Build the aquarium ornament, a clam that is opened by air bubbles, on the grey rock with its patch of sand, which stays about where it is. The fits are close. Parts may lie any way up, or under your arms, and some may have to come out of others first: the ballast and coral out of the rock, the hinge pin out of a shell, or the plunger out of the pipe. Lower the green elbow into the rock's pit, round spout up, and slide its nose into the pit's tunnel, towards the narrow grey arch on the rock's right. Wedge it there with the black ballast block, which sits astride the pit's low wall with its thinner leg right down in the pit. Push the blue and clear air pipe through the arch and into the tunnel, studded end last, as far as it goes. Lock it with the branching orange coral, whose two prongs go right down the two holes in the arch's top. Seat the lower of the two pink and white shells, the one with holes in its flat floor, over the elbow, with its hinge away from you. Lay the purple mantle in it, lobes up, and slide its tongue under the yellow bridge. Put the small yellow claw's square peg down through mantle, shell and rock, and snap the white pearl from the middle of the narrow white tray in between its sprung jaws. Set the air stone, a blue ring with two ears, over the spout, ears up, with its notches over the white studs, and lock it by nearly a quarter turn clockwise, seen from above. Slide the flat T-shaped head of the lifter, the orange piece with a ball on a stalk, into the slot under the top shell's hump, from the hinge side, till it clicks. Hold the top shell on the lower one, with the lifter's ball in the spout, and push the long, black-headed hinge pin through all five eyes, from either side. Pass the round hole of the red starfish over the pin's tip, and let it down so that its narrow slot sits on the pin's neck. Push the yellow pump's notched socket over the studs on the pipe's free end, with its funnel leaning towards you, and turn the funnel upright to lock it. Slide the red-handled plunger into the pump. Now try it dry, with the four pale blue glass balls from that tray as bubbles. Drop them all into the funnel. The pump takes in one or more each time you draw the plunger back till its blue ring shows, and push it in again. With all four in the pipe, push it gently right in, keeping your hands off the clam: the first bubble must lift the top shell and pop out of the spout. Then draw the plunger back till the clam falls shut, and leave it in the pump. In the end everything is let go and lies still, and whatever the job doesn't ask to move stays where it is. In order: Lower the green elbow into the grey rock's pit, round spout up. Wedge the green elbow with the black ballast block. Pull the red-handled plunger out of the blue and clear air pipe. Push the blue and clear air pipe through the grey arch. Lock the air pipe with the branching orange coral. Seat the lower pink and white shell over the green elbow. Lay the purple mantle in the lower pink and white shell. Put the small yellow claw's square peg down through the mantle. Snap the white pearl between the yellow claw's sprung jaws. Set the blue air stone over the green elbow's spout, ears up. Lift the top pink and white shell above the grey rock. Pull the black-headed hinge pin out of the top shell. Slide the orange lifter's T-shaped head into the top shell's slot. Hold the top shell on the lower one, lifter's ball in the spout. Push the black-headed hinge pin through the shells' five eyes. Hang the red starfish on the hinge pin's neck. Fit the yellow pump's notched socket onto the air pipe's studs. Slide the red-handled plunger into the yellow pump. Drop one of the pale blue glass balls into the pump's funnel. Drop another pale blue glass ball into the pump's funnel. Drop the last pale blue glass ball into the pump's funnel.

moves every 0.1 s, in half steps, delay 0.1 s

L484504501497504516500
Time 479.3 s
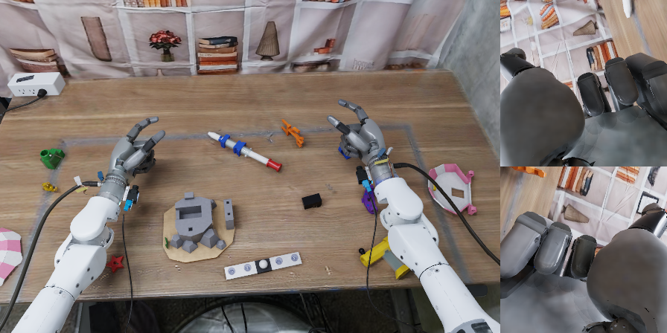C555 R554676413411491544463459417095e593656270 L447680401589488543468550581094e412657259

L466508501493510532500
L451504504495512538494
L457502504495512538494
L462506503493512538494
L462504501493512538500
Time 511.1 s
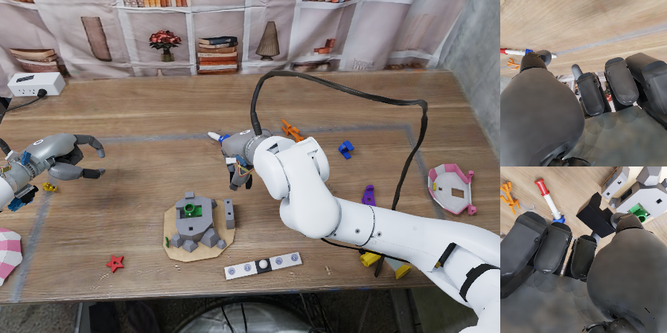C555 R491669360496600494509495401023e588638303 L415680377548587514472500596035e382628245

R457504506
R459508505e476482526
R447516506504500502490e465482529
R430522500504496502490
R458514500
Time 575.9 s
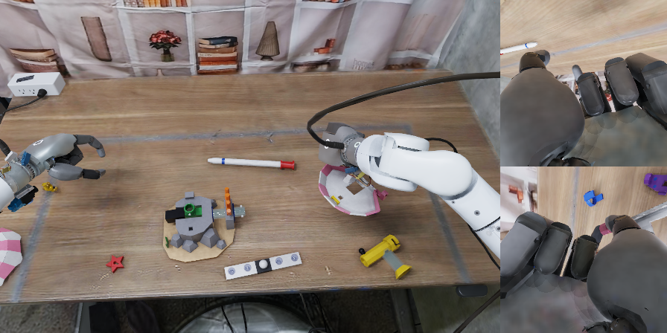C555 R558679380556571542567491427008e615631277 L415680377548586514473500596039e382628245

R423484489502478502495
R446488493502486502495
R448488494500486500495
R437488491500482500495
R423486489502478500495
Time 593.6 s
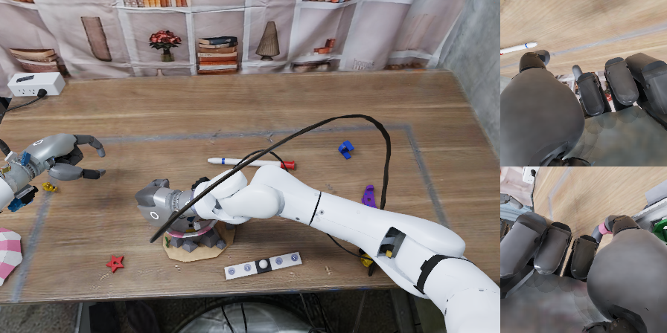C555 R451698364483558580598501520007e571641307 L415680377548586514473500596039e382628245

R499502494
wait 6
R498502500
R498506498
R498510500
R500514500
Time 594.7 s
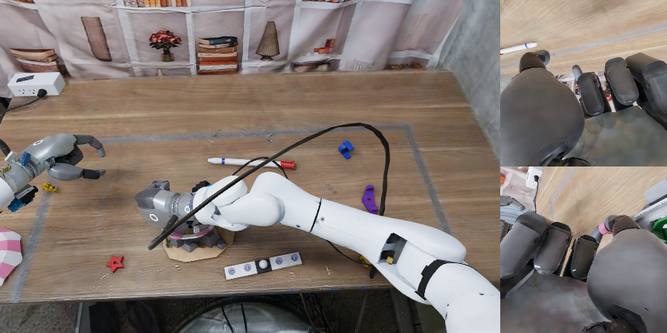C555 R451699363484556581598502518007e572643305 L415680377548586514473500596039e382628245

R500510498
R500506498
R500506498
R500506498
R500506498
R502504498
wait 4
R500496500
R498490500
R498490500
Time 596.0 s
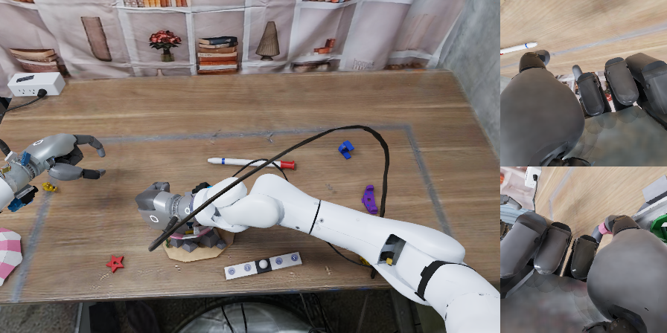C555 R450700363484556581598502518007e572643305 L415680377548586514473500596039e382628245

R498492502
R498492502
R498492502
R496494502
R498494502
R498494502
R498494502
R498496502
hold
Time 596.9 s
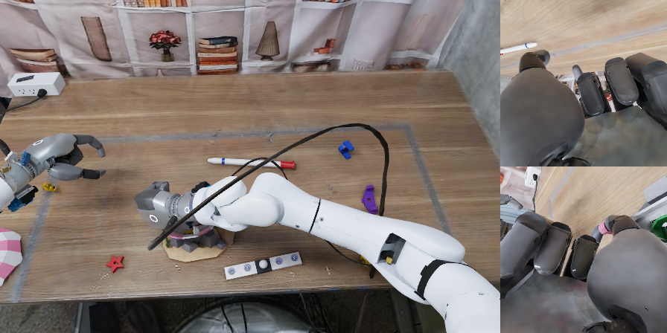C555 R450699363484557581598502518007e572643305 L415680377548586514473500596039e382628245

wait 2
R500498502504502502496
R500500502506504503496
R500506496
R501510494
R501508494
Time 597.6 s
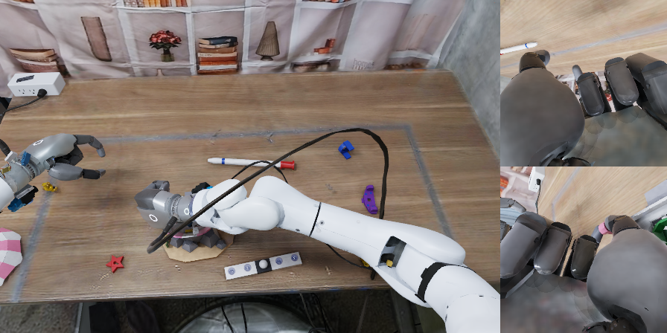C555 R450699364485554583599502517007e572643304 L415680377548586514473500596039e382628245

R501508494
R501508494
R501508494
R500506496
R502506496
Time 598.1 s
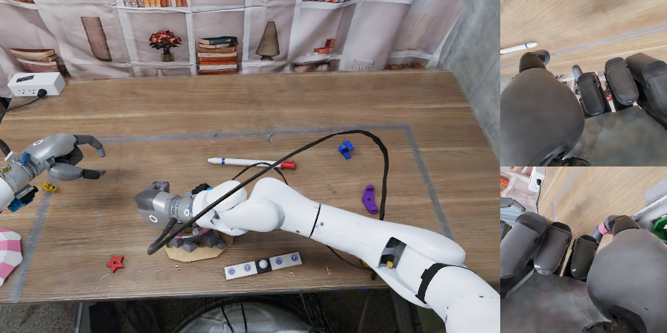C555 R450699363485554583599503517007e572644304 L415680377548586514473500596039e382628245

R502504498
R502504498
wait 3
R500498500502502500496
R500494500504504502496
R500492500504504504496
R500486502504504504496
R498486504
R498490504
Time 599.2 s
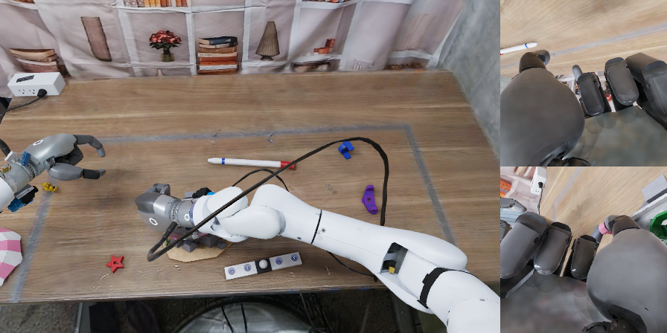C555 R451699363486552584599504514007e573645302 L415680377548586514473500596039e382628245

R498490504
R498490504
R498490504
R498490504
R498492504
R498492504
R498494504
R498496504
R498496504
R498496504
R498496504
R498496502
R498496502
R498496502
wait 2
R500500500
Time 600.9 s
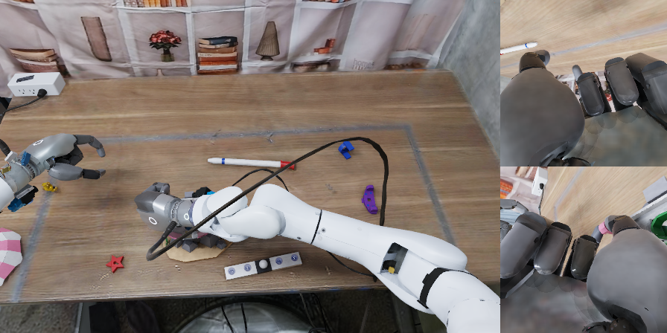C555 R450698363486552584599504514007e573645302 L415680377548586514473500596039e382628245

R502506500
R502510496
R503514494
R503514494
R503512494
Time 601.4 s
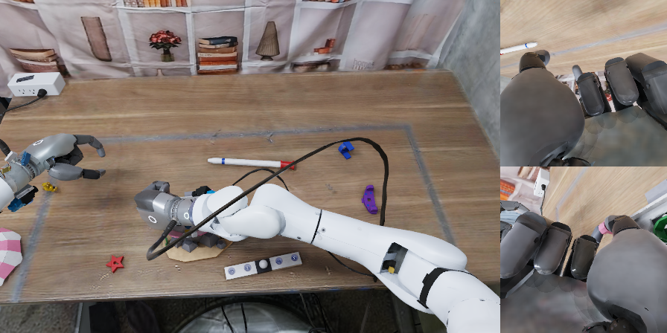C555 R450698364486551585599504514007e573645302 L415680377548586514473500596039e382628245

R503512494
R503512494
R504512494
R504510494
R502508496
R502508496
R502506496
R502506496
R502506498
R502504498
R502504498
R502504500
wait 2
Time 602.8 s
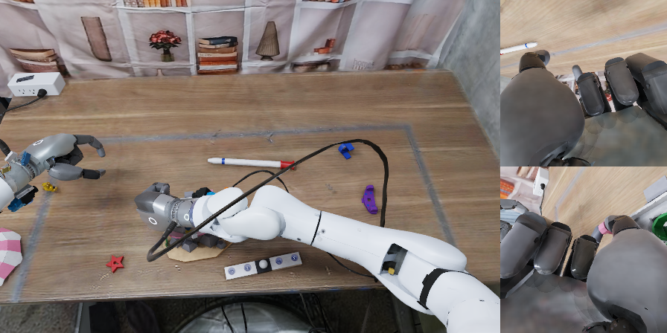C555 R450699363486552584599505514007e573645302 L415680377548586514473500596039e382628245

hold
R502498500500502500496
R502494500
R502492500
R502486502500502500496
R500488502
R500490504
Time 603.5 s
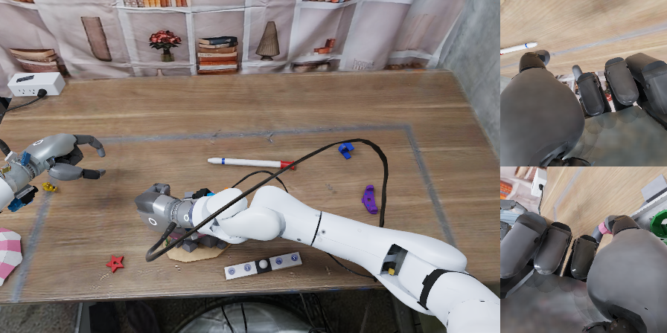C555 R451699363487553584599504513007e573645302 L415680377548586514473500596039e382628245

R498490504
R498490504
R498492504
R498492504
R500492504
R500492504
R498494504
R500496504
R500496504
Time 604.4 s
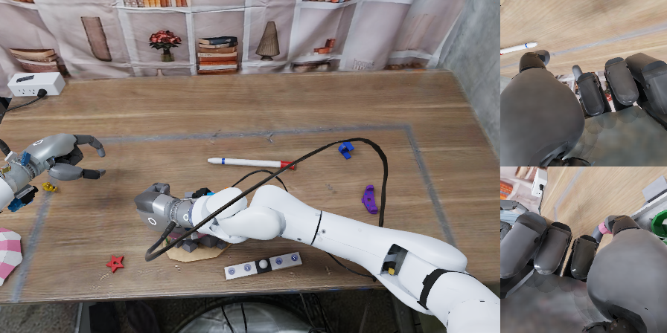C555 R451698363487552584599504513007e573645302 L415680377548586514473500596039e382628245

R500496504
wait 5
R500502498500502498496
R500504498500504496496
R498504496
R499504494
R501504494
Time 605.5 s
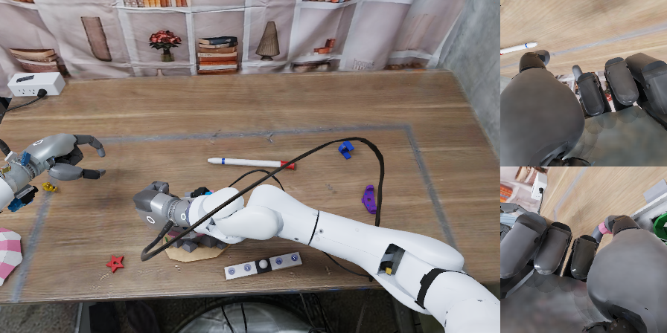C555 R451698363489552585599503511007e572646302 L415680377548586514473500596039e382628245

R501504494
R501504494
R500502496
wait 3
R500504500
R500508500
R500510500
R500510500
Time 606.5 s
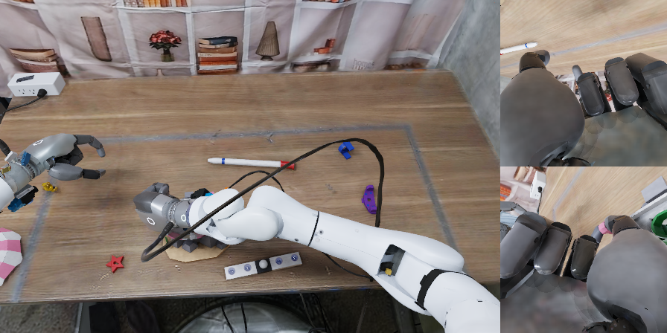C555 R451699363489552585599503511007e572646302 L415680377548586514473500596039e382628245

R500508500
R500504500
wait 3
R500500500
R500500500500500500515
R500500500500500500515
R500500500500500500510
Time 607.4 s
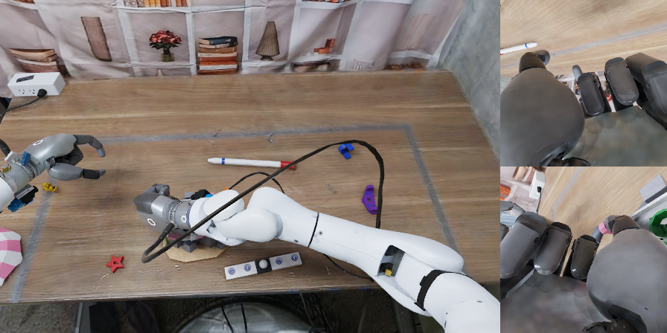C555 R451699363489552585599503511011e572646302 L415680377548586514473500596039e382628245

hold
hold
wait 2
R500484500
R500470500
R510446505500504502500
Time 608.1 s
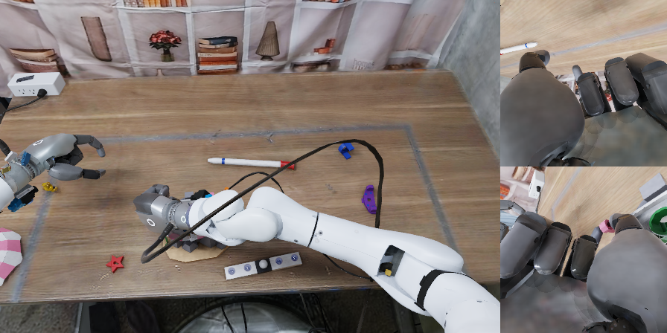C555 R451699362490553584599502511017e572646302 L415680377548586514473500596039e382628245

R521430510500508504500
R547422512495518508509
R565422512493524511509
R571438512493526511512
R565454510493524509509
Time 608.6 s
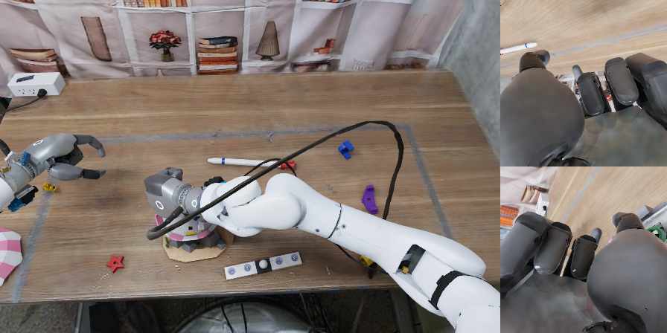C555 R464683364500557582600507495029e580645300 L415680377548586514473500596039e382628245

R564462507491522509505
R567464510491524509509
R569466512493526511509
R563472509493524511505
R566478508491522509509
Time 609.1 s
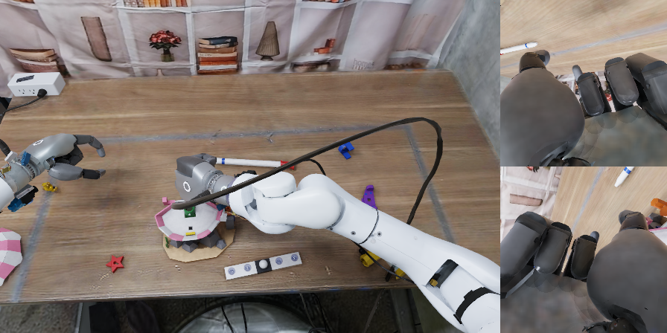C555 R479677365511564576596513475040e589645294 L415680377548586514473500596039e382628245

R570478508491524509509
R567478510493524509505
R566484508493524509510
R570488508491526509509
R568490508491524507505
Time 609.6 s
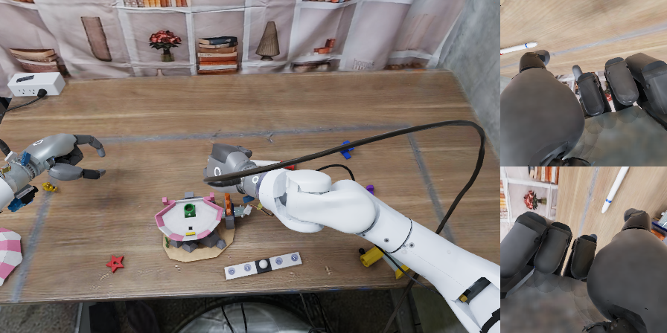C555 R496673367521571567588517455053e598644287 L415680377548586514473500596039e382628245

R567490510491522509509e536484475
R571494510491524509509
R569496510493524507505
R566500506491524509509
R570504506491524509509
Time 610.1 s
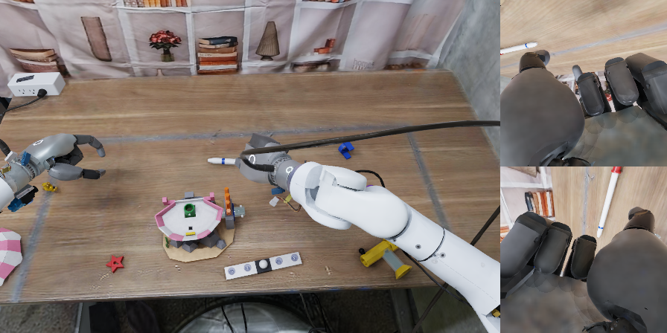C555 R513673368528578556575518437065e606641280 L415680377548586514473500596039e382628245

R569504510491524507505
R568506508491524507509
R572510508491526509509
R570512508491524507505
R570516508491524507509
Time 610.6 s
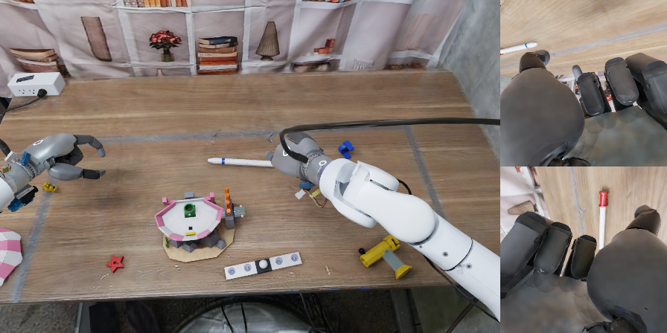C555 R529676370532585542559517421078e612639272 L415680377548586514473500596039e382628245

R572518508491524509509
R572520508491524507505
R571524510491524507507
R572526508491524507506
R574528508491526507500
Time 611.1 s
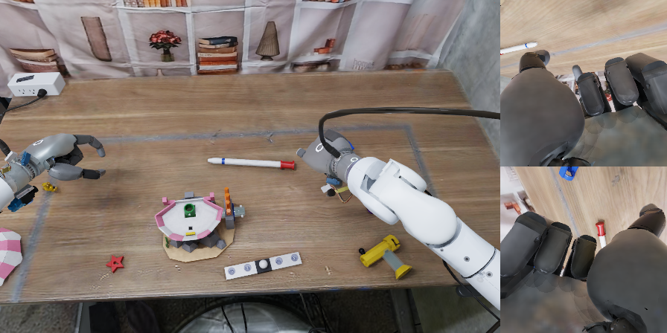C555 R548682372533590527539513409091e616637265 L415680377548586514473500596039e382628245

R572530508491524507500
R570534508491524509500
R570534508491524509500
R546522506494516505500
R544524506494516503500
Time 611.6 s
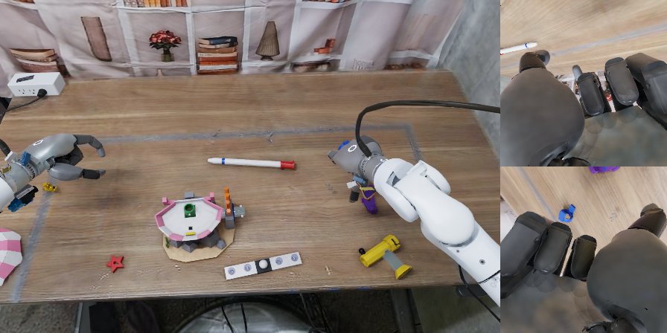C555 R563690373532594514521508403091e617637260 L415680377548586514473500596039e382628245

R550532506494518505500
R560540505491520507500
R544528504496516506500
R534524505498512504500
R528524504496510504500e502498500
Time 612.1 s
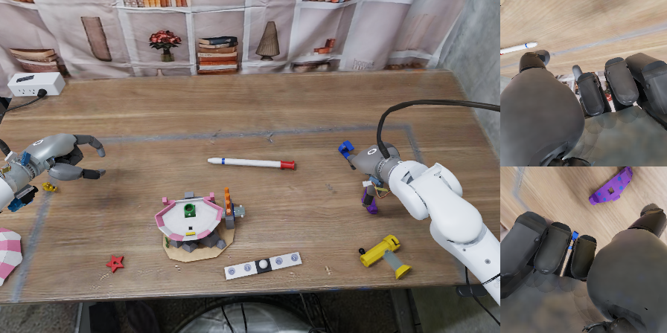C555 R573697374529596506509503400091e616638259 L415680377548586514473500596039e382628245

R528524502496510504500e502498502
R522518504498508502500
R516516503498506502500
R512514501
R512510503500504502500
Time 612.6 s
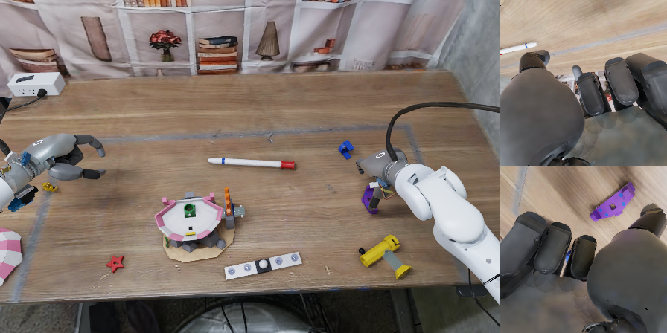C555 R579702374527596501502501400091e616638258 L415680377548586514473500596039e382628245

R510510503498504502500
R510510501498506502500
R510508503
R506506503
R504502502
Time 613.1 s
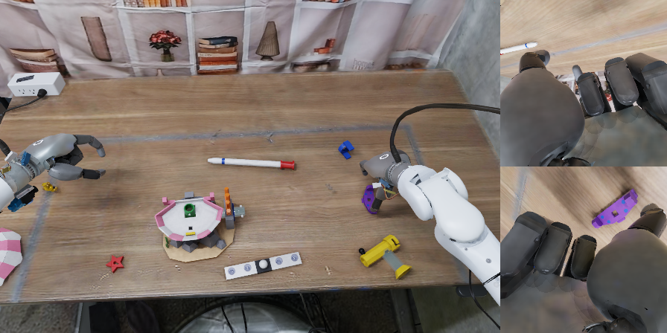C555 R581704375527596499499500400091e616639258 L415680377548586514473500596039e382628245

hold
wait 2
R504514500
R506526501
R506528497
R506524497
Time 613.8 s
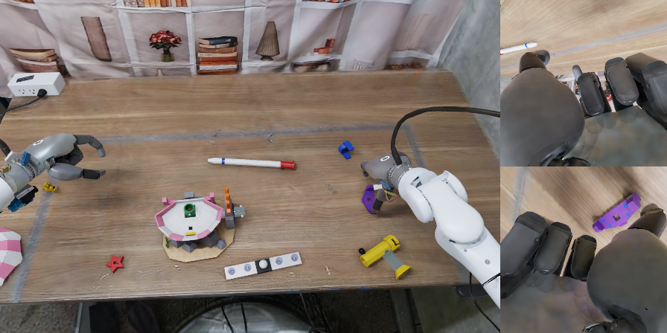C555 R582707375526596500499500400091e615640258 L415680377548586514473500596039e382628245

R506520499
R506520499
R502514498
R502512498
R502512500
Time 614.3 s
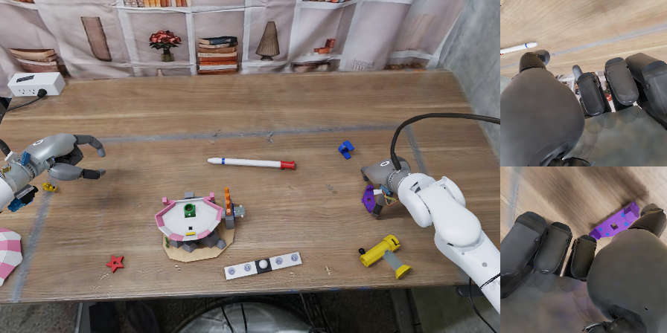C555 R583712375526596500499500400091e615640258 L415680377548586514473500596039e382628245

R504516500
R502512500
R502504500500500500470
R500498502502500500470
R500498502502500500490
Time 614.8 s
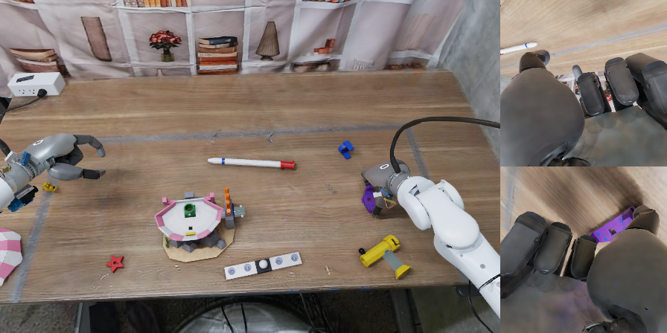C555 R584714375526596500499500400070e615641258 L415680377548586514473500596039e382629245

hold
hold
hold
R500498500500500500506
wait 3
R496478500 L528508502
R490454497500498502500 L558516507
R490452503 L564516503
R482448500502492500500 L562514503
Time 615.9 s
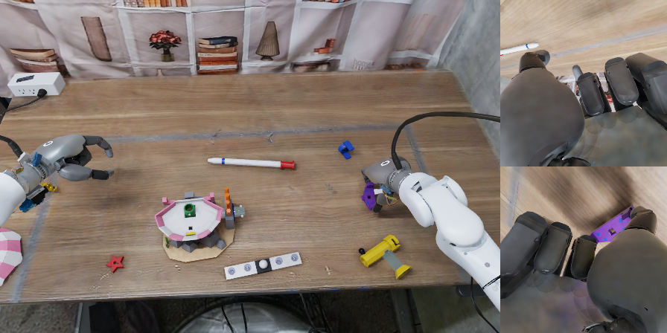C555 R583709375526597500500500400070e616639257 L420682377548587514472500596039e383631245

R468442493502488502500 L562514507
R468438497504488502500 L566514506
R464444495504486502500 L538506501
R455446492504484504500 L514500501
R451442492504482504500
